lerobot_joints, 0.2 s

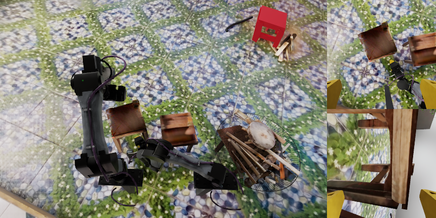R joints 70 180 81 75 37 -72, 264 195 220, 81 47 -34, 31 13 94, 89. L joints 12 77 98 -83 6 12, 276 270 748, 47 -1 -88, -3 -100 0, 93. Camera -183 43 1398, 52 -1 -85, 3 -100 3
{"right_j1.pos": 69.5, "right_j2.pos": 180.4, "right_j3.pos": 81.0, "right_j4.pos": 74.7, "right_j5.pos": 36.6, "right_j6.pos": -72.1, "right_grip.pos": 96, "left_j1.pos": 12.0, "left_j2.pos": 77.0, "left_j3.pos": 97.5, "left_j4.pos": -83.0, "left_j5.pos": 6.3, "left_j6.pos": 12.3, "left_grip.pos": 100}

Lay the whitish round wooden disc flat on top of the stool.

{"right_j1.pos": 67.8, "right_j2.pos": 161.2, "right_j3.pos": 65.6, "right_j4.pos": 65.8, "right_j5.pos": 31.0, "right_j6.pos": -69.1, "right_grip.pos": 85, "left_j1.pos": 12.0, "left_j2.pos": 77.0, "left_j3.pos": 97.5, "left_j4.pos": -83.0, "left_j5.pos": 6.3, "left_j6.pos": 12.3, "left_grip.pos": 100}
